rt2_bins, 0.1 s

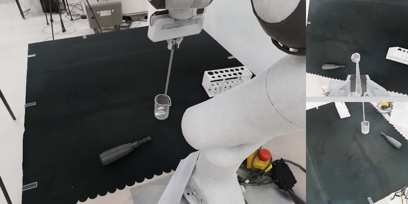R 377 -10 347, -3 8 -100, 17 -98 -8, 7. Camera -240 299 750, 66 -25 -71, -34 -94 2

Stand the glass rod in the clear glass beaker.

0 129 121 113 139 129 128 255
